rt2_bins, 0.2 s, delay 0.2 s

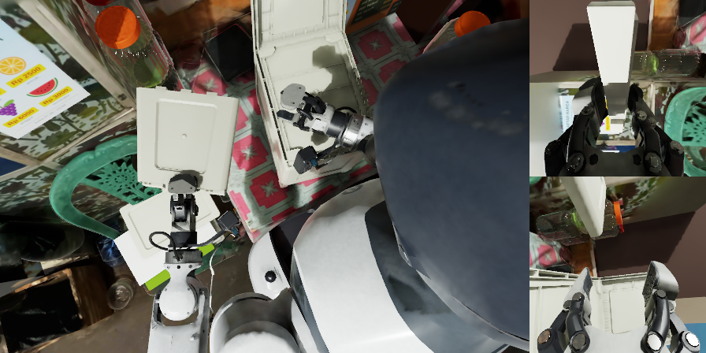R 368 -3 420, 75 66 -1, 12 -12 99, 72. L 317 261 379, 90 -43 -1, -1 1 -100, 26. Camera 128 160 1072, 17 -9 -98, -45 -89 0

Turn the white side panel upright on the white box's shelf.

0 119 138 127 121 121 134 113 132 114 135 129 127 120 255
